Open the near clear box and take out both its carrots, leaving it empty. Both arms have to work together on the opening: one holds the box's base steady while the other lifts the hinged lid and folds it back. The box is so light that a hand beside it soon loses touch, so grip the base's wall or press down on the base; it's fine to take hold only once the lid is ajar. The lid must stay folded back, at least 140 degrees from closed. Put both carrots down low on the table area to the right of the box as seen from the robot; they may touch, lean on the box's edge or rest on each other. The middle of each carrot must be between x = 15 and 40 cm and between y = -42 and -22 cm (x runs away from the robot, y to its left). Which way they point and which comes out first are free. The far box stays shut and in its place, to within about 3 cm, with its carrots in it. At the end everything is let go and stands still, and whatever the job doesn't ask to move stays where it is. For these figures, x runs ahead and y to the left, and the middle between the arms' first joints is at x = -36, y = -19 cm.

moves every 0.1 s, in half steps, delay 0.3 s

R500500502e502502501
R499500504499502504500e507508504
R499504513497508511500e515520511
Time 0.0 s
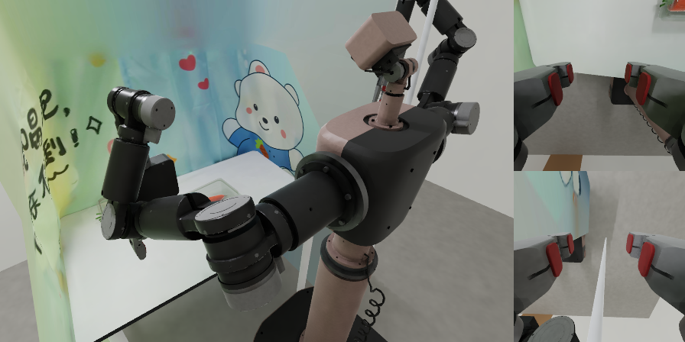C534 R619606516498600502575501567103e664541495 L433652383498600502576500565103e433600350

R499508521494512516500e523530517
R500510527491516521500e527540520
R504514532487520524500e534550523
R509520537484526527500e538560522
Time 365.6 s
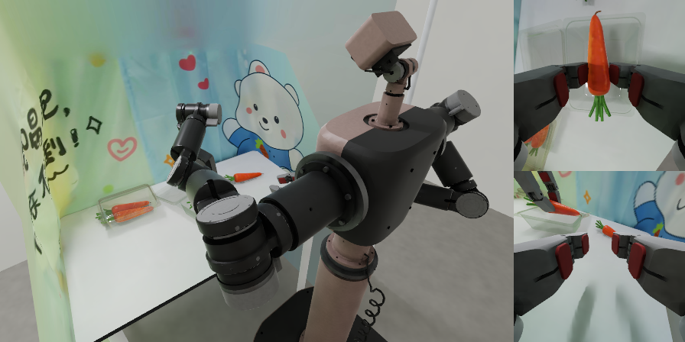C534 R519674479423536552551486585051e656633402 L450677468503596529579515441032e458593381

L564476552516520506500
L569490557518522506500
L572500559517522504500
L571512557515520504500
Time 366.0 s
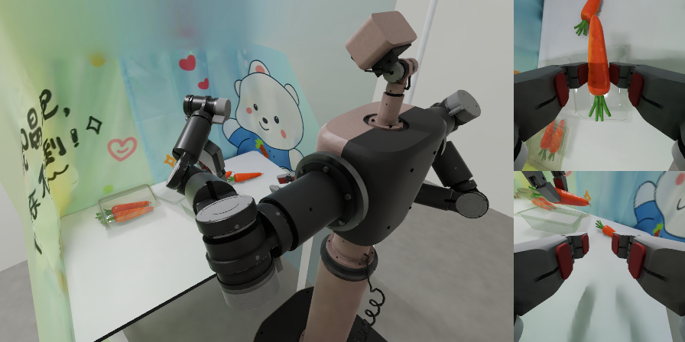C534 R519674479423536552551486585051e656633402 L459668475504593538571524434032e458595381

L570518559515518504500
L565530556514518505500
L562536551514518505500
L552542543511514503500
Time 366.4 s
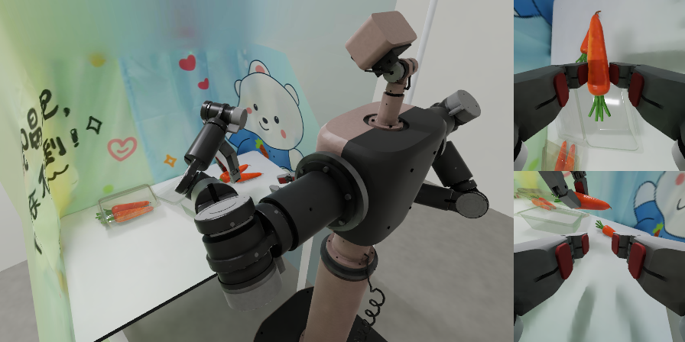C534 R519674479423536552551486585051e656633402 L474668488507587549559536428032e463601382

L544546539509510502500
L537548532507508502500
L531548525505508503500
L521546518502506501500
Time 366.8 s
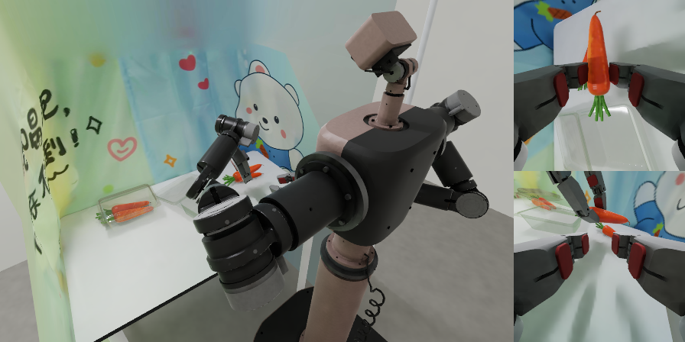C534 R519674479423536552551486585051e656633402 L487677500511582556549545425032e469606384

L515542513
L511536510502502500500
L508532506e516514500
L503526503
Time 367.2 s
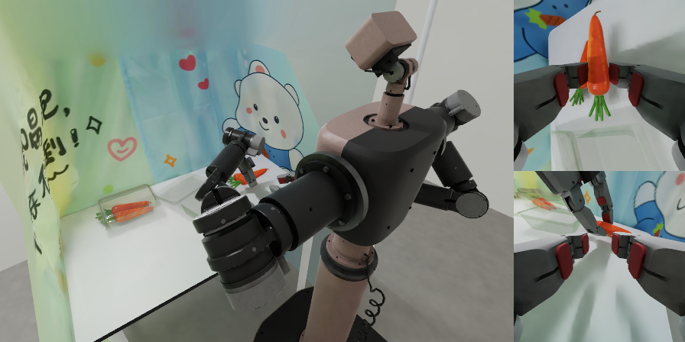C534 R519674479423536552551486585051e656633402 L491686505512581558545548425032e473609384

L504520501
L502510501
hold
hold
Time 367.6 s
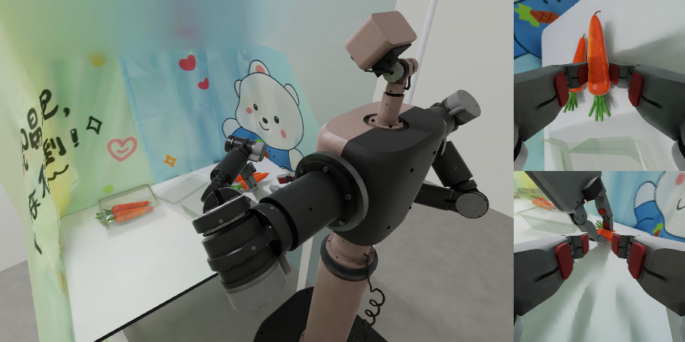C534 R519674479423536552551486585051e656633402 L492691506512580559545548425032e476611385

hold
hold
R500500500500500500540 L500496500500500500513
R500502500502500500540 L500492500500500500513
R500500500500500500532 L500494500500500500515
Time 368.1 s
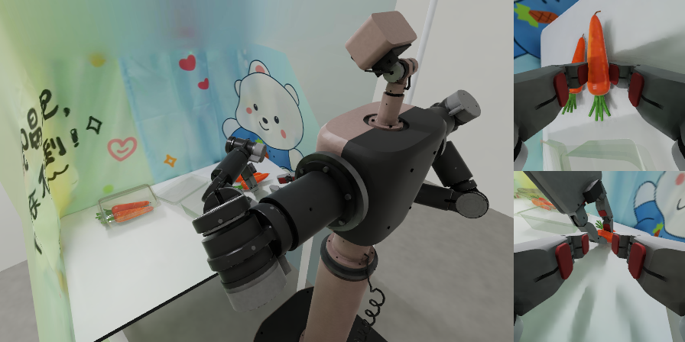C534 R519674479423536552551486585051e656633402 L493692506512580559545548425032e476611385

R500500500500500500518 L498498500500500500520
R498500500500500500507
L500500500500500500505
hold
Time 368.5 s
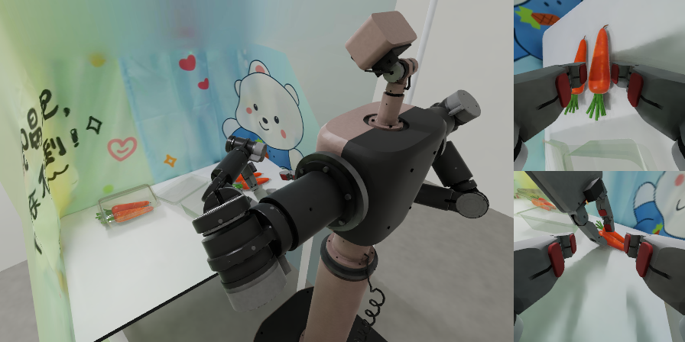C534 R519674479423536552551486585106e656633402 L493691506513580559544549425052e476610385

hold
L500500500500500500506
hold
L500500500500500500505
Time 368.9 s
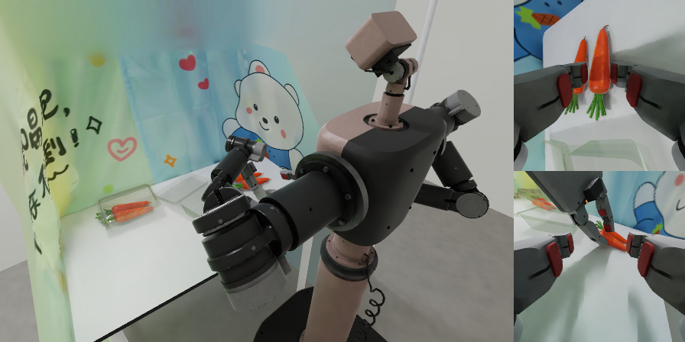C534 R519674479423536552551486585106e656633402 L493691506513580559544549425053e476610385

L500500500500500500506
hold
L500500500500500500506
hold
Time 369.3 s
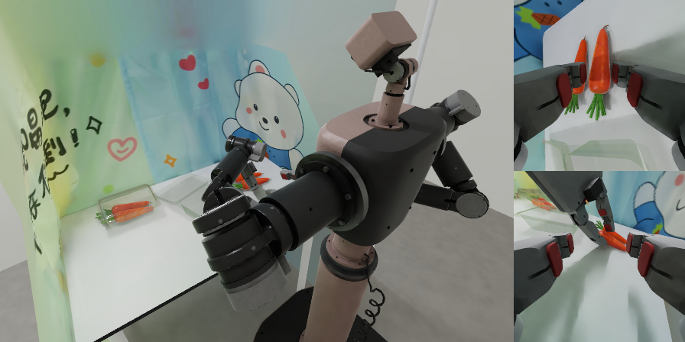C534 R519674479423536552551486585106e656633402 L493691506513580559544549425051e476610385

hold
L500500500500500500507
hold
hold
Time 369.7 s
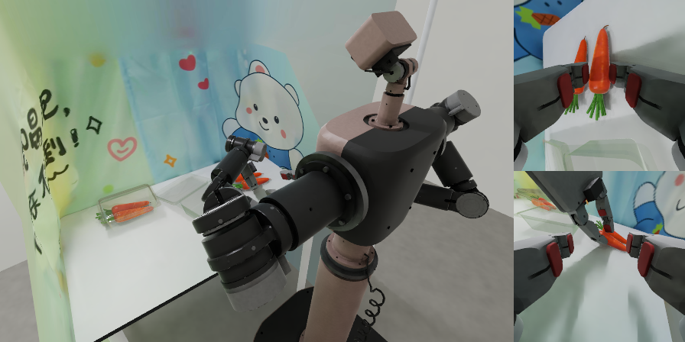C534 R519674479423536552551486585106e656633402 L493691506513580559544549425054e476610385

L500500500500500500507
hold
hold
L500500500500500500508
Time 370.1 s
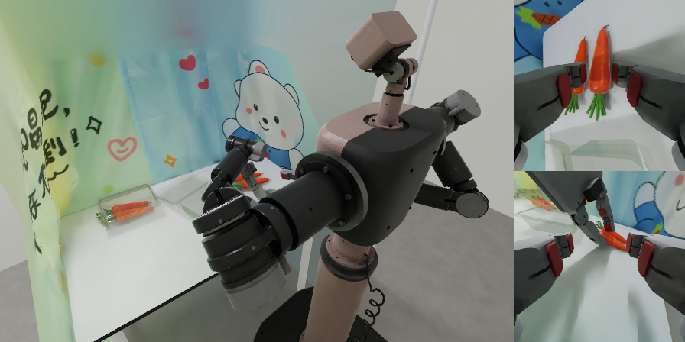C534 R519674479423536552551486585106e656633402 L493691506513580559544549425054e476610385

hold
hold
L500500500500500500509
hold
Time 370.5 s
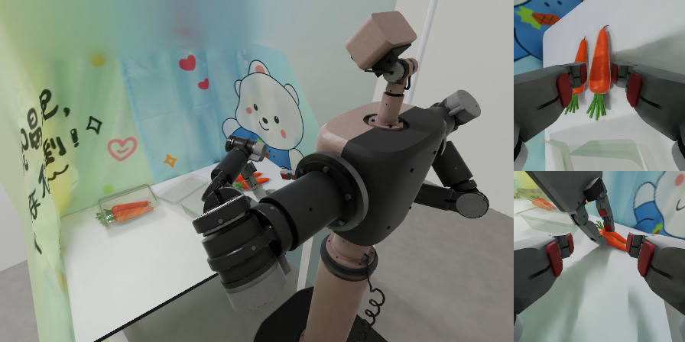C534 R519674479423536552551486585106e656633402 L493691506513580559544549425049e476610385

hold
L500500500500500500510
hold
hold
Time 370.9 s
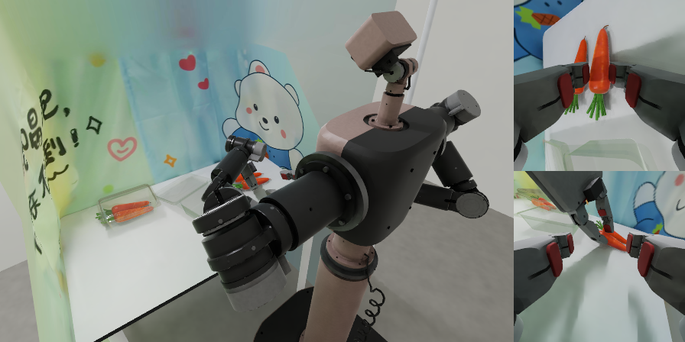C534 R519674479423536552551486585106e656633402 L493691506513580559544549425056e476610385

L500500500500500500510
hold
hold
L500500500500500500510
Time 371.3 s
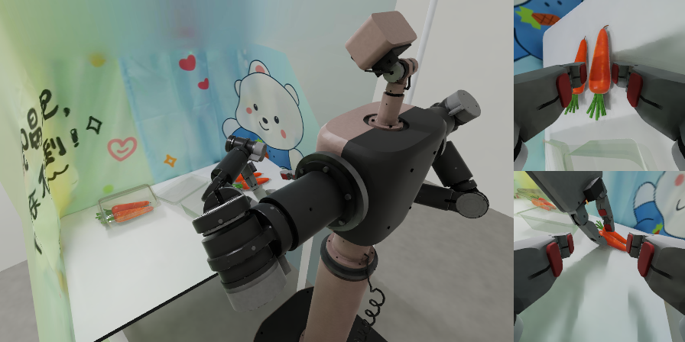C534 R519674479423536552551486585106e656633402 L493691506513580559544549425053e476610385

hold
hold
L500500500500500500509
hold
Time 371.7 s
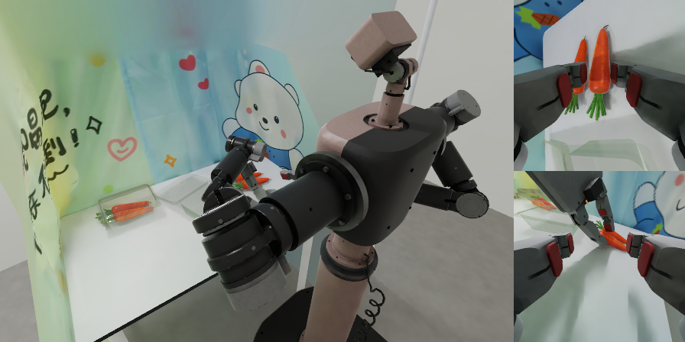C534 R519674479423536552551486585106e656633402 L493691506513580559544549425049e476610385

hold
L500500500500500500509
hold
hold
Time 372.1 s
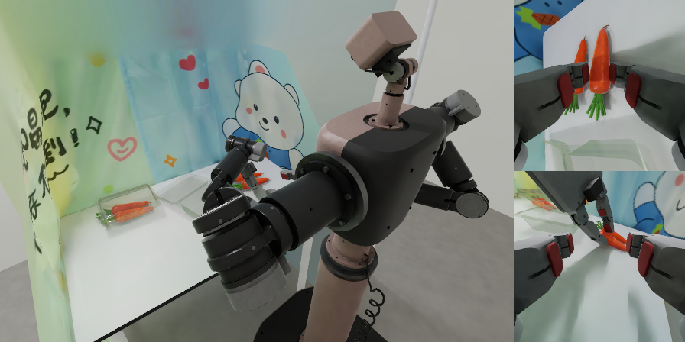C534 R519674479423536552551486585106e656633402 L493691506513580559544549425056e476610385

L500500500500500500510
L500498498500500500505
L499496496500500500510
L497480488
